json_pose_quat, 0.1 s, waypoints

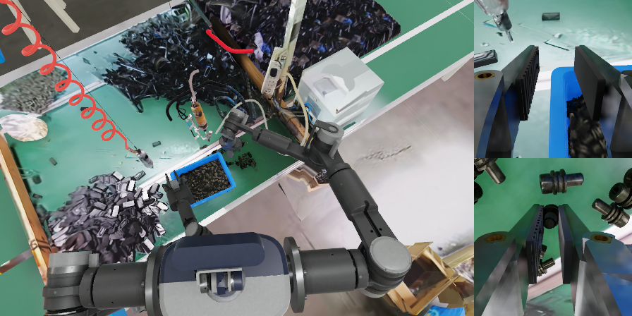R 546 -40 18, 23 -4 -97, 21 98 0, 11. L 403 224 118, 77 35 -54, 37 -93 -6, 28. Camera 13 -36 1282, 36 -1 -93, -6 -100 -1
{"right": {"position": [0.546, -0.040, 0.018], "rotation": [0.118, 0.105, 0.987, -0.010], "gripper": 0.011}, "left": {"position": [0.403, 0.224, 0.118], "rotation": [0.118, -0.865, -0.152, -0.463], "gripper": 0.028}}

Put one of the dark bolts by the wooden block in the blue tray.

{"right": {"position": [0.542, -0.025, 0.051], "rotation": [0.124, 0.047, 0.991, 0.015], "gripper": 0.008}, "left": {"position": [0.403, 0.224, 0.117], "rotation": [0.119, -0.865, -0.152, -0.463], "gripper": 0.030}}
